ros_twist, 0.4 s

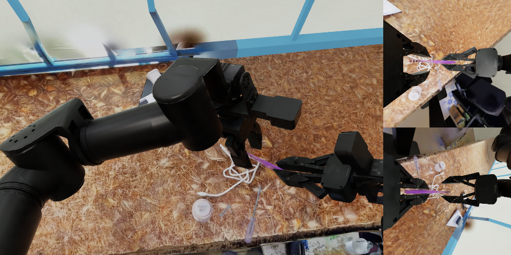R 419 -137 119, 20 69 -69, 96 -27 1, 14. L 432 -61 134, -12 -40 -91, -96 27 1, 49. Camera 165 22 740, 45 11 -89, 23 -97 0

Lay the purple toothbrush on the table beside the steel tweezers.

right_twist: {linear: {x: -0.033, y: -0.232, z: -0.060}, angular: {x: 0.01, y: 0.00, z: -0.34}}
right_gripper: {position: 0.000}
left_twist: {linear: {x: 0.024, y: 0.078, z: 0.099}, angular: {x: -0.01, y: 0.00, z: 0.01}}
left_gripper: {position: 0.050}
